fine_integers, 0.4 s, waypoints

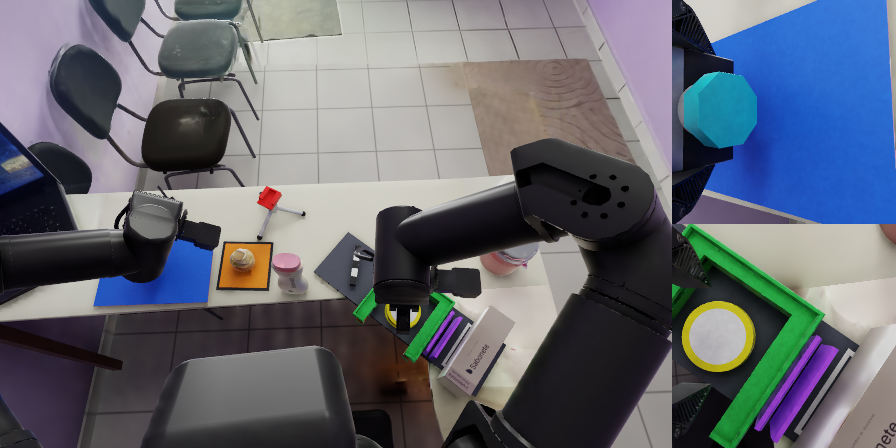R 307 -226 60, 2 -13 -99, -99 12 -3, 83. L 446 360 61, 3 49 -87, -100 6 0, 90. Camera 81 -72 919, 45 -2 -89, -4 -100 0
30677,-22568,6028,20351,-22917,1636,8296,44599,35960,6074,-18694,19806,4989,9002

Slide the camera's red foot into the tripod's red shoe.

30708,-22586,5969,20408,-22898,1509,8279,44599,35960,5274,-18705,19769,5003,4938
